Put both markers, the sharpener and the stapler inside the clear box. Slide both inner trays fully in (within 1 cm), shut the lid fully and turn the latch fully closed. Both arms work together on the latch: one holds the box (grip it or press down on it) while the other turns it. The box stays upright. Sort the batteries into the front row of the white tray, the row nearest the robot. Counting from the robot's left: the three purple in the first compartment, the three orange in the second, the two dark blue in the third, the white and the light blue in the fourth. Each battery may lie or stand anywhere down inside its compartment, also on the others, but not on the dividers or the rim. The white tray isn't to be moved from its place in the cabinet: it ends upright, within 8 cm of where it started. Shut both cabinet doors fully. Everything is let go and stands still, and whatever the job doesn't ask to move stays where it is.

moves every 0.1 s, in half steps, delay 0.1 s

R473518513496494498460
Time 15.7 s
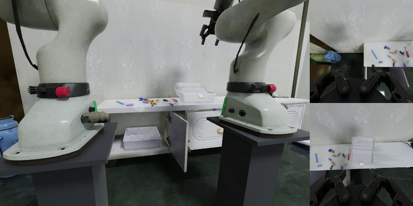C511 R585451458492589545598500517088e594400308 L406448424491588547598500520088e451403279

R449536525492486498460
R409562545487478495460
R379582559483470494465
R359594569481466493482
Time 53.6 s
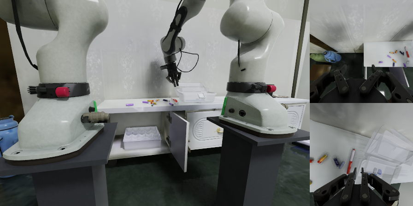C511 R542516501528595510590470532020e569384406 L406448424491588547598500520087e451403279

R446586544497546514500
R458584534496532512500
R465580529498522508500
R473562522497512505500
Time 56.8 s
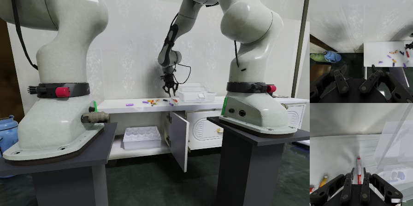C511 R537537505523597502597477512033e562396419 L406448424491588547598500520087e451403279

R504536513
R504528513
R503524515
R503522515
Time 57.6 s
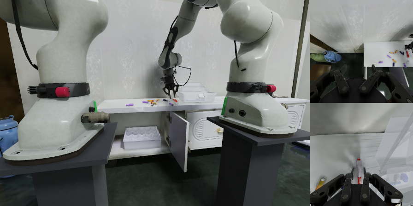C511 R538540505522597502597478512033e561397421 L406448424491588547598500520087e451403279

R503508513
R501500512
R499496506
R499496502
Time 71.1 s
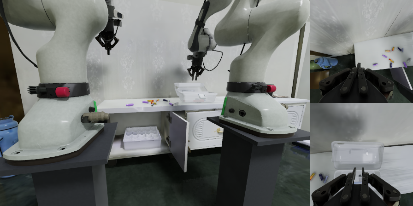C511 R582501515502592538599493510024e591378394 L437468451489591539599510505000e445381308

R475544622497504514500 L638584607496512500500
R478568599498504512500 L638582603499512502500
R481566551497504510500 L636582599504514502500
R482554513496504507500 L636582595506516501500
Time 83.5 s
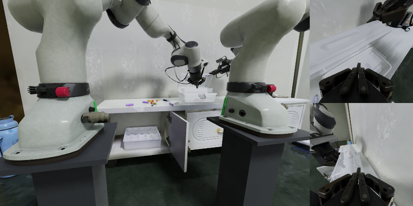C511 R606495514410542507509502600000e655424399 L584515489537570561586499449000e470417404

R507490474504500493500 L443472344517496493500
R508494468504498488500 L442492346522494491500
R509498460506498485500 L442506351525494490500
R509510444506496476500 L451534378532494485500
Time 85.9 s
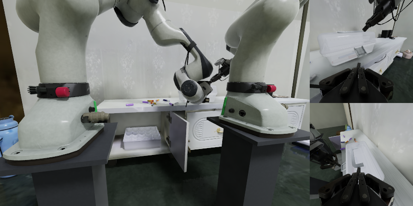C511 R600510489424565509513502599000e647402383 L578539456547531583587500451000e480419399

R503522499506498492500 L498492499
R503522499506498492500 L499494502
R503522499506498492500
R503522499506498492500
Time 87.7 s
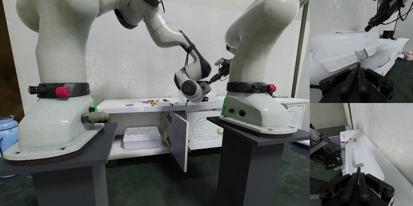C511 R601510489424565509513502599000e647402383 L580539466546531583588498452000e480422401

R501522498506498492500 L524508510
R501522498506498492500 L522500505
R501522498506498492500 L520492501
R501522498506498492500 L516482495
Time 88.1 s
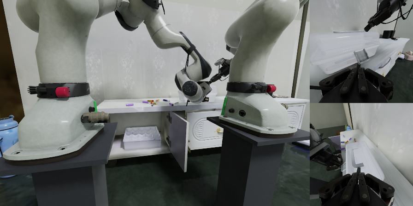C511 R601510489424565509513502599000e647402383 L582539467547531583587499451000e481424401

R501522498506498492500 L516470490
R501522498506498492500 L516456486
R501522498506498492500 L510444485
R501522498506498492500 L504434488
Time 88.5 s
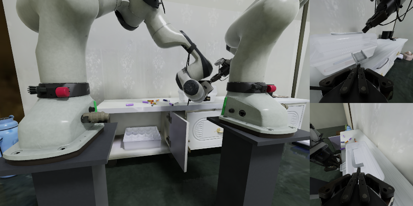C511 R601510489424565509513502599000e647402383 L585536465548530582586498450000e481422400

R501522498506498492500 L495432493
R501522498506498492500 L488438501499496506500
R501522498506498492500 L485444508499496506500
R501522498506498492500 L484458519497496505500
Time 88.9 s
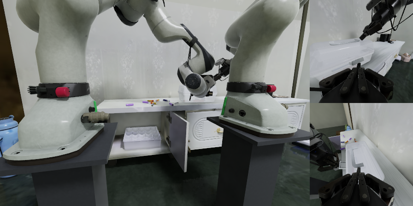C511 R601510489424565509513502599000e647402383 L587528465549529582586499449000e480418399

R501522498506498492500 L484470528497494505500
R501522498506498492500 L481484524497494505500
R501522498506498492500 L485492517497494505500
R501522498506498492500 L488496510497494505500
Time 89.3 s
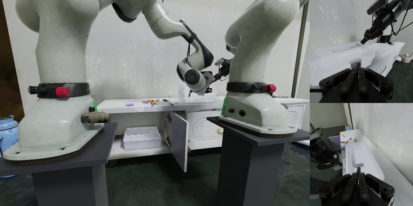C511 R601510489424565509513502599000e647402383 L586524468549529582586499449000e478416398

R501522498506498492500 L490498506497494505500
R501522498506498492500 L490498506497494505500
R501522498506498492500 L490496506495494504500
R501522498506498492500 L493496505496496503500
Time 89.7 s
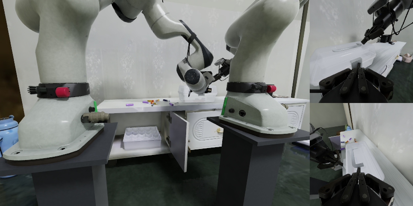C511 R600510489424565509513502599000e647402383 L586525468548530583587500450000e478415398

R501522498506498492500 L495496506
R501522498506498492500 L495496506
R501522498506498492500 L496498507
R501522498506498492500 L496498507
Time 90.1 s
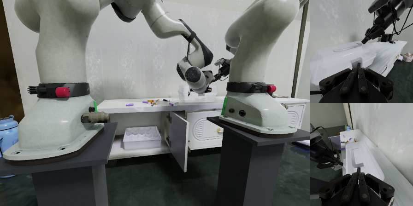C511 R600510489424565509514502599000e647402383 L585524468547532582587500450000e477415398

R502522496506498492500 L497498505
R502522496506496492500 L497498505
R502522496506496492500 L497498505
R502522496506496492500 L497498505
R502522496506498492500 L497498505
R502522496506498492500 L497498505
R502522496506496492500 L498498504
R503522495505496491500
R503522495505496491500
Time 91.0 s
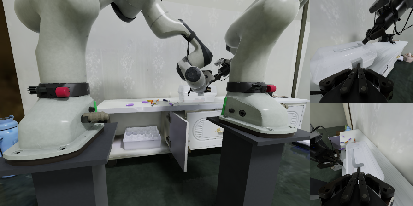C511 R600510489424564509514502599000e647402383 L585524469547531583587500451000e477414398

R503522495505496491500
R503522495505496491500 L482486475502502505500
R503522495505496491500 L462470451503502513500
R507490495505496491500 L435450442501510532500
R513460496505496491500 L419434434502518548500
R538426492505496487500 L416430445500526561500
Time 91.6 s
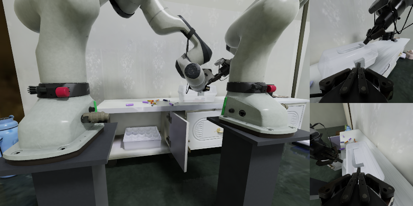C511 R600510489424564509514502599000e646401381 L579520466544536582586511449000e474408394

R563396492503496481500 L415432460502528566500
R588380491501498476500 L418444476502530566500
R603376492500500473500 L425460484500532565500
R598388499500500473500 L430476487496534563500
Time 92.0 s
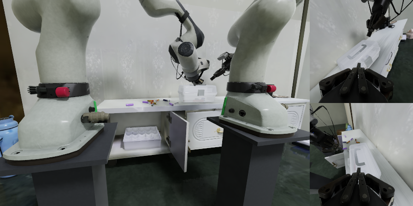C511 R609497486428569509512501599000e642396377 L568508466540550577569539439000e467395386

R585400501499500475500 L434486488496534561500
R567418505499500479500 L438496488496532556500
R557430507500500482500 L440502485495532554500
R547440509501500485500 L444508482494532551500
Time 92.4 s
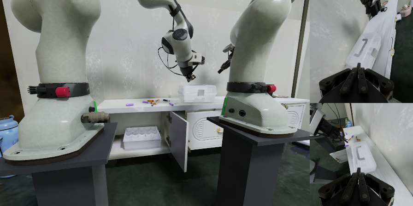C511 R619487484434575508512501599000e635390374 L558504468533563570545555430000e462389381

R543446509502500488500 L447512481493530548500
R536456509503500490500 L450518483493530544500
R528462510503500490500e483488498 L453522482492528541500
R523468512503500490500e485490499 L456526484492528541500
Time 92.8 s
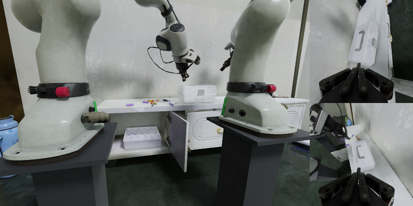C511 R622484484435576508513501599000e633388373 L550504470527572564521561423000e460388380

R520470510503500490500 L457530487491528540500
R519470512502500492500 L460534491489528539500
R519470512504500493500 L461536493487528538500
R515472510504500493500 L462542499485528537500
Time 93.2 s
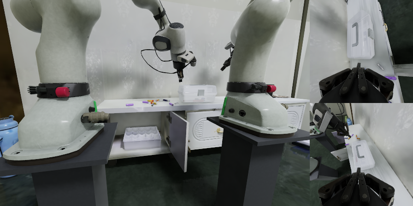C511 R623483485437577508513500599000e632388373 L544506473520579558499559420000e458387380

R512480506 L465546502485528537500
R506492501 L468554506482530538500
R504500497 L473562509481532537500
R501504498 L476566517475534535500
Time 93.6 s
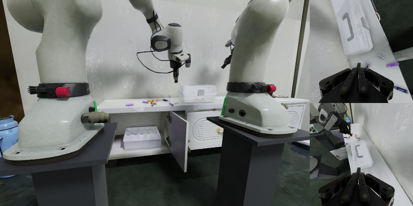C511 R624480485439578509513499599000e631387373 L537508477511586550477552417000e456388382

R501504498 L478568525472534533500
R501504498 L478568534469536529500
R501504498 L478568538466538527500
R500504500 L475568539461540523500
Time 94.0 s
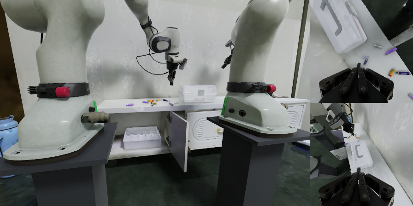C511 R625480485439578509513499599000e631387373 L529513482504593537456535417000e453392389

R500504500 L473570540457542518500
L473570540455540513500
L474572538454540510500
L482574531459536506500
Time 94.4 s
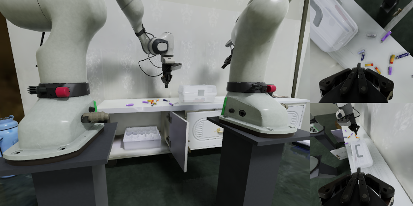C511 R625480485439579509513499599000e631387373 L520519490499598518437514423000e448400399

L490574524462530503500e494592573
L503574513470522501500e503582560
L511572506476516499500
L515556497485512499500
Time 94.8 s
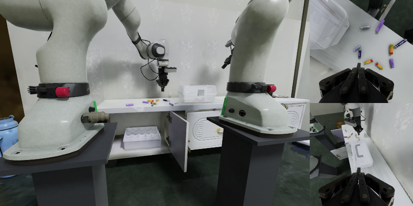C511 R625481485439579508512499599000e631387373 L515527495499600504428503430000e445409407

L518542491488508501500
L518528487491504500500
L517520484492504503500
L517518484493504501500
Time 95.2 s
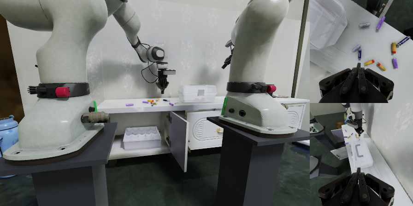C511 R625481485439579508513499599000e631387373 L515530496500600502427502432000e445412409

L518520482493504501500
L516520486495502502500
L511516492
L505510498
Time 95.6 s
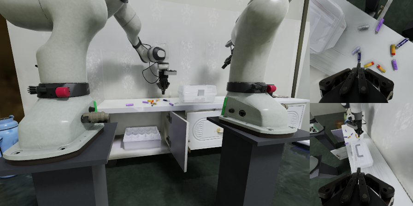C511 R625481485439579508513499599000e631387373 L517532493499600500426499433000e446413410

L501504503
L496498503
L496496503
L496496500
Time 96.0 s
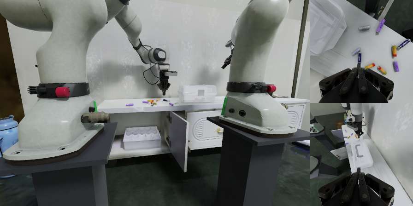C511 R625481485438578509512499599000e631387373 L518532493500600499426499433000e447415410

L496496500
L496498498
L496498498
L496498498
L496498498
L496498498
L496498498500500500529
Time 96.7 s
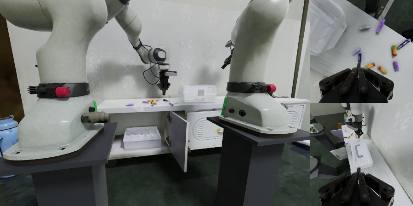C511 R624481485438578509513499599000e632387373 L518532494500600499426499433000e447415410

L496496498500500500529
L496496498500500500527
L496496498500500500514
L495518502500506500500
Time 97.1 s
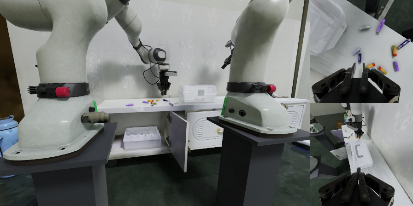C511 R624481485438578509513499599000e632387373 L518532494500600499426499433029e447415410

L493542505500510500500
L495554506500510500500
L496564507500506500500
L503562508
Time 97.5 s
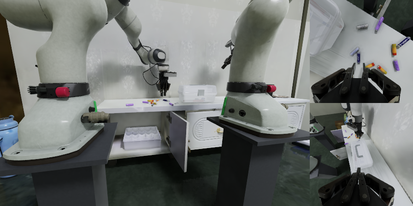C511 R624481485438578509513499599000e632387373 L516536493498600498424497435029e446416411

L507554513
L510538516505504498500
L511526517505504498500
L511518517505502498500
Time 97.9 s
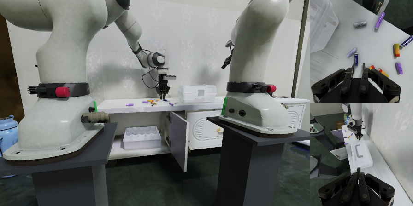C511 R624481485438578509513499599000e632387373 L516540492499600497424497435029e446418412

L511518517505502498500
L511518517505502498500
L511518517505502498500
L511516514
L508512511
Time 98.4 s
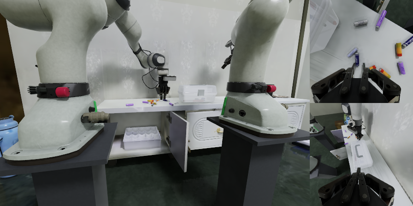C511 R625481485438578509513499599000e632387373 L516542493499600499423499436029e447419413

L504506509
L502502505
L500498504
hold
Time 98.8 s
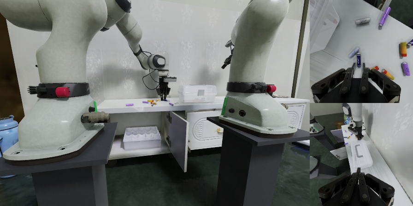C511 R625481485438578509513499599000e632387373 L517543495500600499423499436029e447421413

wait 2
L497498496
L497498496
L497498496
L497498496
L497498496
L497498496
L497498496500500500471
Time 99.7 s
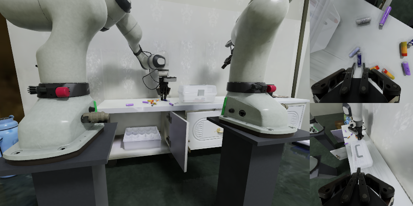C511 R625481485438578509513499599000e632387373 L517543495500600500423500436029e447421413

L497498496500500500471
L497498496500500500473
L497498496500500500487
L498464486501502503487
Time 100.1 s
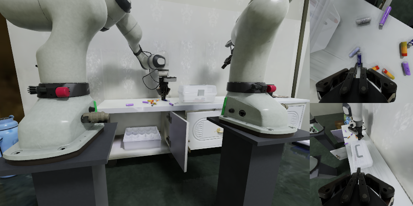C511 R625481485438578509513499599000e632387373 L517542495500600500423500436013e447419412

L500430473503502504487
L501408424511508514490
L498398377518512523490
L491420331524514533490
L484444305528516537490
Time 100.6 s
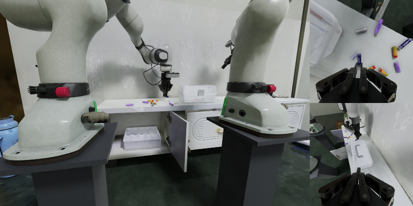C511 R625481485438578509513499599000e632387373 L521531484493600506420498440013e449409405

L477470297531520536490
L471486298533522533490
L461504309534524531490
L454514319536524530490
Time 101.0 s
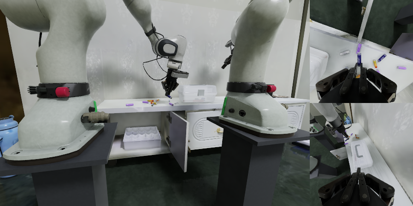C511 R625481485438578509513499599000e632387373 L520530454476594523414490449013e455394391

L445540336537526528490
L439562352538528526490
L425592385538528526490
L416614414537528524490
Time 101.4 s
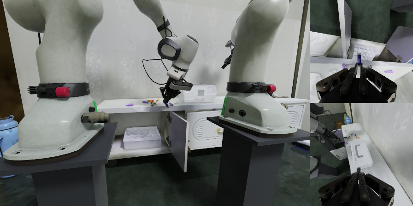C511 R625481485438578509513499599000e632387373 L512539430468583546409486461013e463391382

L411636454533526519490e587576545
L411656481529524517490e596608567
L409658523528522516490
L408656552527522514490
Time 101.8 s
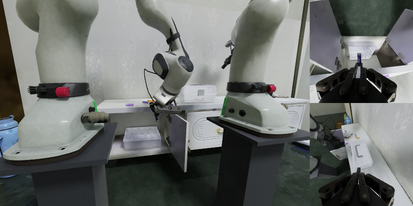C511 R625481485438578509513499599000e632387373 L498557426469569566405484472013e473400387

L413642586527522509490
L416628610527522505490
L430606619523518503490
L441590614520516501490
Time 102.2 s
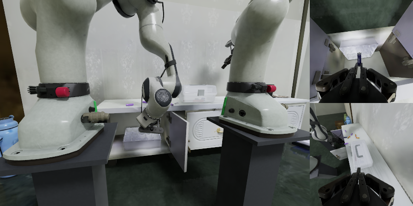C511 R625481485438578509513499599000e632387373 L483576440476557579403483482013e480418398

L464570596516514499490
L481558580513510500490
L493540548507506499490
L501528523
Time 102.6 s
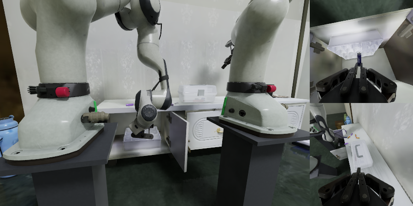C511 R625481485438578509513499599000e632387373 L477584454480551584402483487013e481429403

L503518506
L503512499
L499510497
L499510497
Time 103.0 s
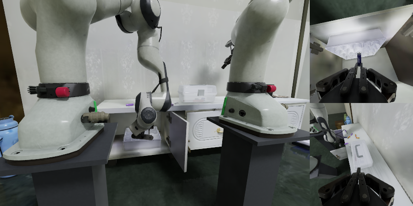C511 R625481485438578509513499599000e632387373 L478585455481550584402484488013e481431404

L499508497
L498506499
hold
hold
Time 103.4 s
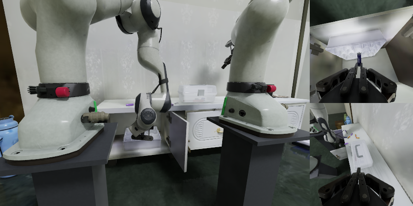C511 R625481485438578509513499599000e632387373 L478586455481551584402484488013e481432404

hold
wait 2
L494516529503502499490
L489532557507506499490
L481562576504506500490
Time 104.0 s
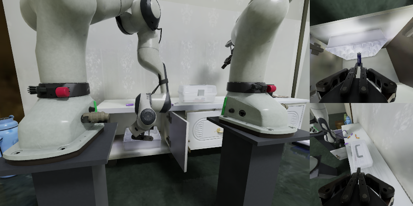C511 R625481485438578509513499599000e632387373 L478586457483549585402485489013e480435406

L476588582500506500490
L481604553490504497490
L491608527481502497490
L500592504479502496490
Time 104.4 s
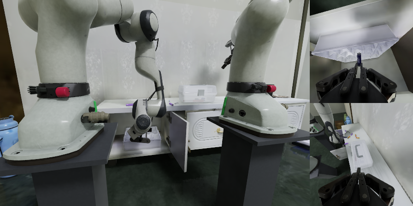C511 R625481485438578509513499599000e632387373 L475599467486551585401486492013e478443410

L507572495479502498490
L508552493480502499490
L506540492482502500490
L505524496487502500490
